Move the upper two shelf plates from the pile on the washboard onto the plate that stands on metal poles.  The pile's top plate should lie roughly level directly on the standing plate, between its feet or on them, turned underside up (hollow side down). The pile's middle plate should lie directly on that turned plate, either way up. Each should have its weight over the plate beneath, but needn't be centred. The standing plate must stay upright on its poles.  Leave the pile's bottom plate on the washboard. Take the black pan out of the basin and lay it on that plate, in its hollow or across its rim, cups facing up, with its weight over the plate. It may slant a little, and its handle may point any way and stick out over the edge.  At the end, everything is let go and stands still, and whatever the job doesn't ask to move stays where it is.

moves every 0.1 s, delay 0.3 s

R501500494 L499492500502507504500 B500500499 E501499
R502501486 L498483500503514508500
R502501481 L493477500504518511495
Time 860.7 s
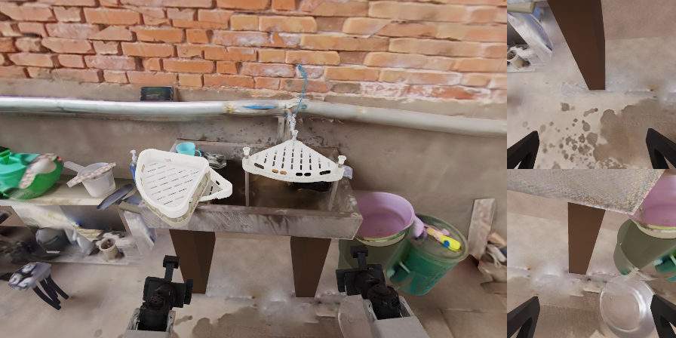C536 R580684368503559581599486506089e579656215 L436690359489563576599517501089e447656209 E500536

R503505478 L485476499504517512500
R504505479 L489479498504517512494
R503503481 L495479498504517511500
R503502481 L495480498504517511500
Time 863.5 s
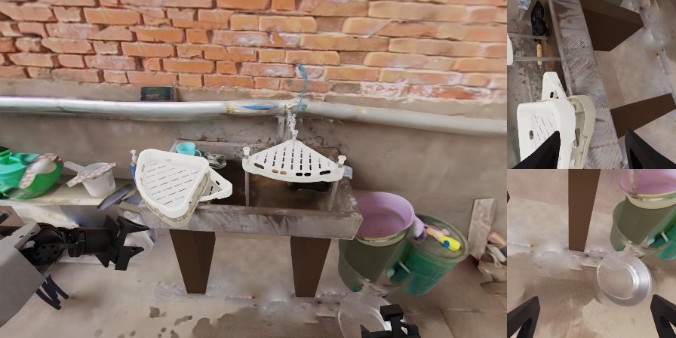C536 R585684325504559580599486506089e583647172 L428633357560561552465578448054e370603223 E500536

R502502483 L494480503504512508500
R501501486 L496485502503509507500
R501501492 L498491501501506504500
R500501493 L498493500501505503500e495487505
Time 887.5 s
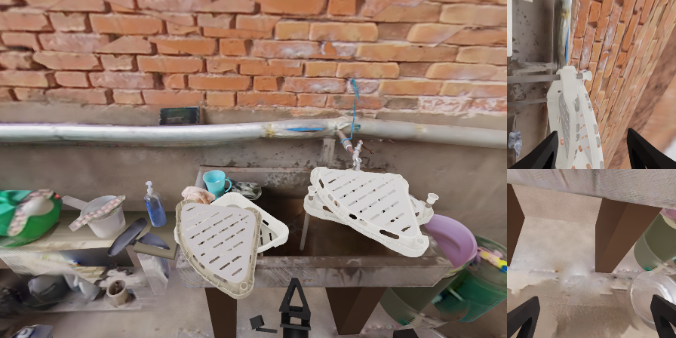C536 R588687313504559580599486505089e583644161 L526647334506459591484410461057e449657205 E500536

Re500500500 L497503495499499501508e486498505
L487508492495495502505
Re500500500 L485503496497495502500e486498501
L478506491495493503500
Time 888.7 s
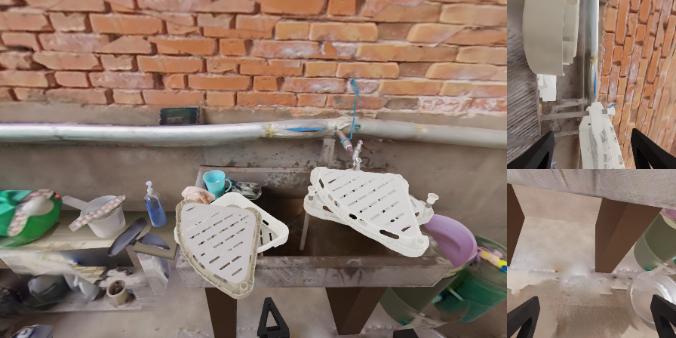C536 R588687313504559580599486505089e583644161 L511655325489477597496403477064e438655199 E500536

L499498501
hold
hold
hold
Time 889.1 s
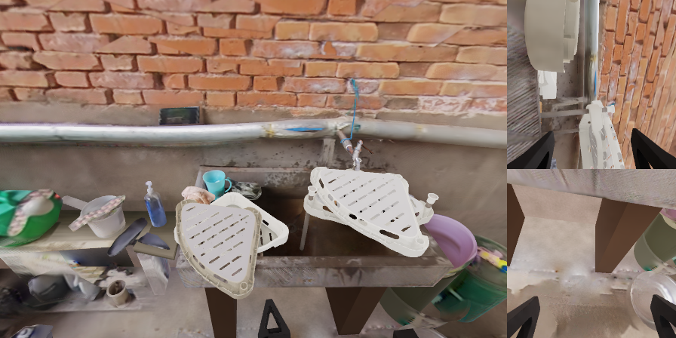C536 R588687313504559580599486505089e583644161 L511655325489477597496403476064e437655200 E500536

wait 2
L488507503497498502500
L476513506494496503500
L468517507492494504506e502498479
L470520502492495504506e503498476
L479518504492497503500
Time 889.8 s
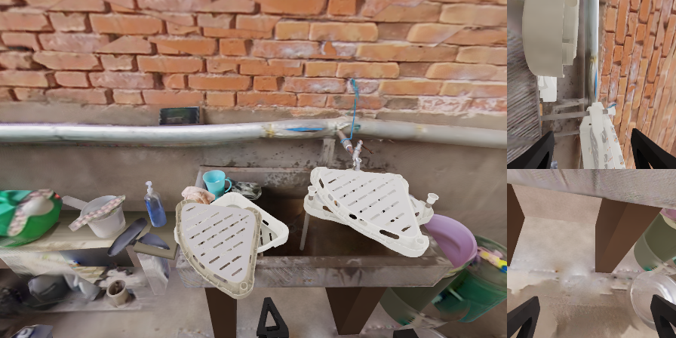C536 R588687313504559580599486505089e583644161 L504656328486480597500402480065e437655198 E500536

L486513511494498502500
L490502520e519504496
L491495526e530506495
L499500515
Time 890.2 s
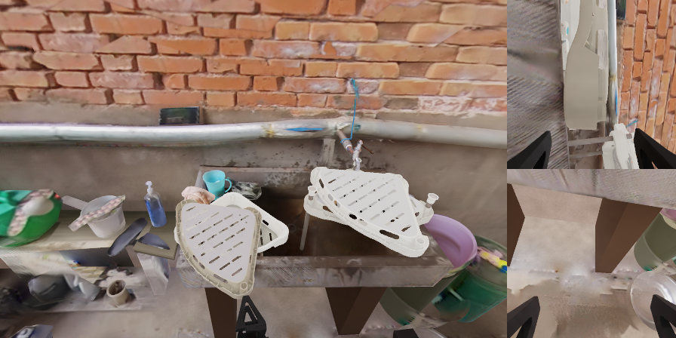C536 R588687313504559580599486505089e583644161 L497663329482489598504401490068e438654195 E500536

L510505506498502497500
L504505507e526503491
L496502512e531503489
L499502505
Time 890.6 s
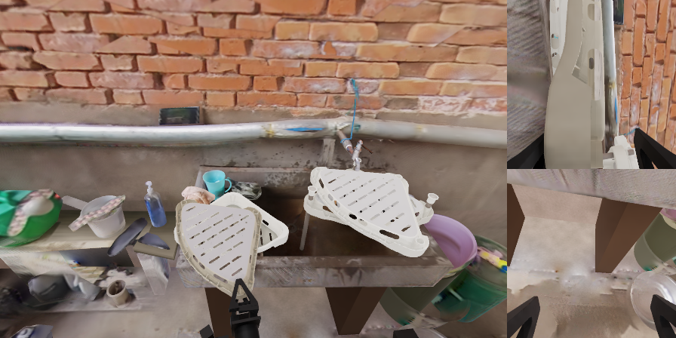C536 R588687313504559580599486505089e583644161 L495660338482487597505401487068e444656195 E500536

L512505500498501498500
L505504503e522501492
L498503507e525501492
L499502506
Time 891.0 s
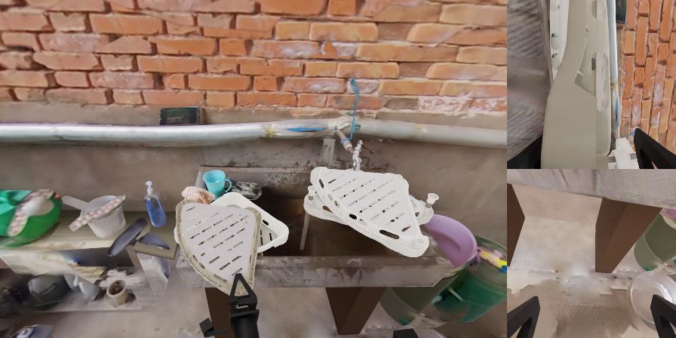C536 R588687313504559580599486505089e583644161 L494659341482487597504401487068e452656193 E500536

L508504503
L502503503e515500496
L500502502499500500460e513500495
L500502499499499499460
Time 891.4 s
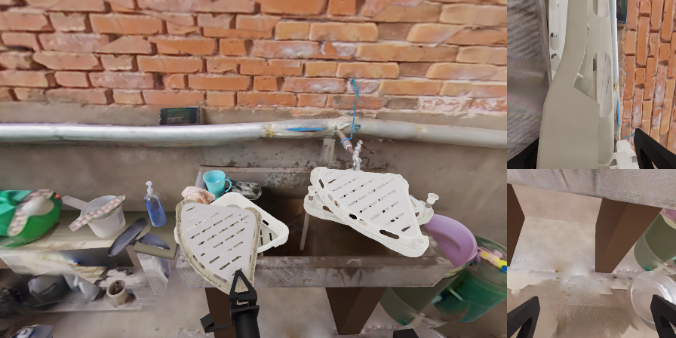C536 R588687313504559580599486505089e583644161 L492660344482487597505401488068e458657193 E500536

L507504496498501499460
L503505497498501499460
L502505498498501499460
L502505498499500499460
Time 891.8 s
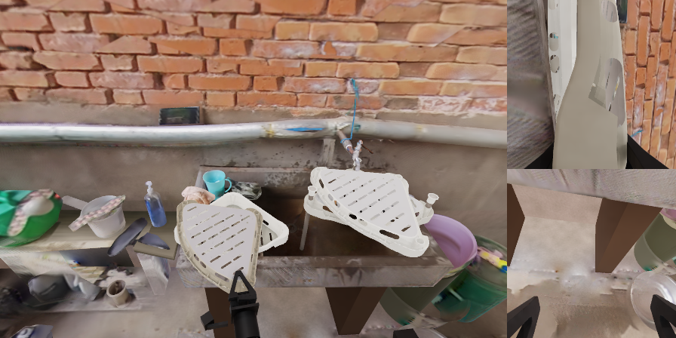C536 R588687313504559580599486505089e583644161 L491659345481486597506401487042e460657192 E500536

L501504499
L501504499
L500503500
L500503500
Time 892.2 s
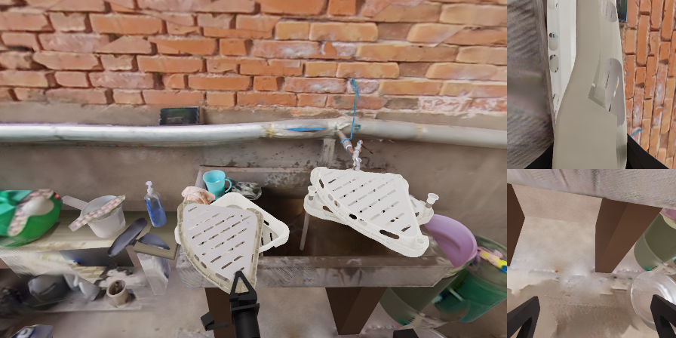C536 R588687313504559580599486505089e583644161 L492659345481486597506401487041e460657192 E500536

L500503500
L500503500
L500502500
hold
L500502500
L500502500
L500494499
L500487499
L501475498
L501466497e503499494
L503456493503508501490e489498490
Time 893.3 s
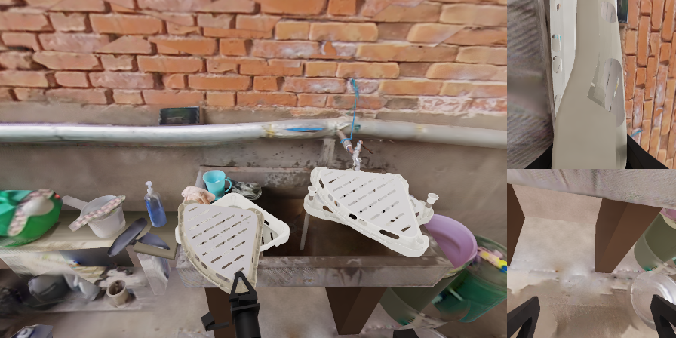C536 R588687313504559580599486505089e583644161 L492657345480489598504401490041e460656191 E500536

L506447490505516501490
L507439489507519502490
L504439489508519503490
L504441491508518501490
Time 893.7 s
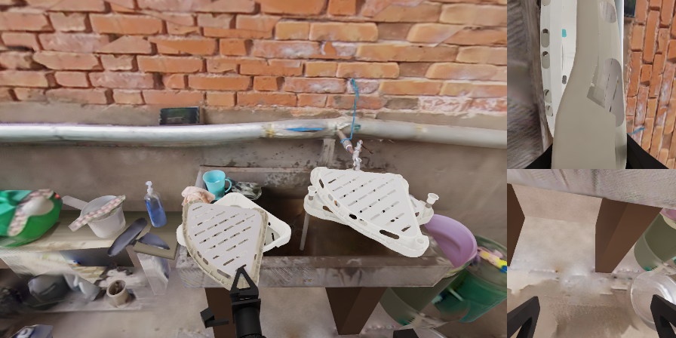C536 R588687313504559580599486505089e583644161 L496650342492496600500400496041e456656189 E500536

L507440492508519501490e469496507
L509443494508518501490e473497512
L510443494508518500490
L514445495508519500490
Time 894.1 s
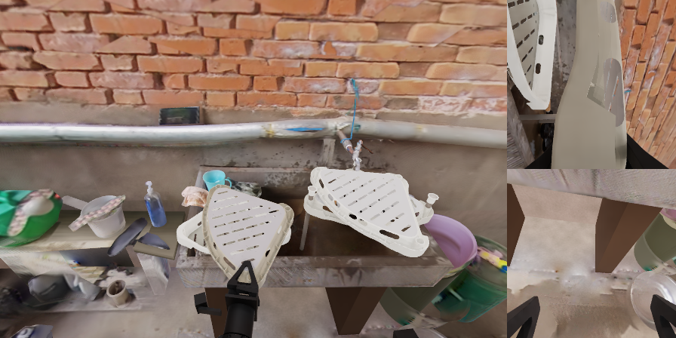C536 R588687313504559580599486505089e583644161 L499636338519496598498400496041e442654188 E500536

L513448497508518500490
L513451500508517500490
L517454500508518499490
L520459501508519499490e490500535
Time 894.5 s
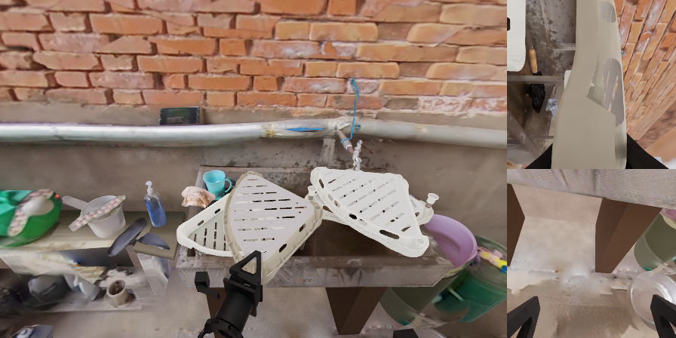C536 R588687313504559580599486505089e583644161 L506621336547495588495400497041e432653196 E500536

L520463504508518499490e493500538
L524470506507518498490
L525474507506518498490
L526478510506518498490
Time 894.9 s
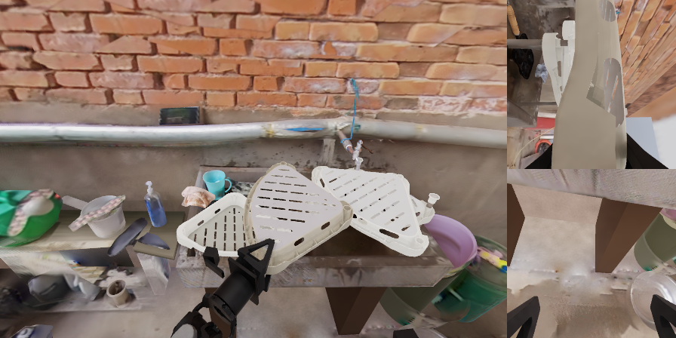C536 R588687313504559580599486505089e583644161 L515613336569493572493400497041e427652208 E500536

L526480512506518498490
L527482516506517497490e519501546
L529483519506517497490e527501547
L532484523504516496490
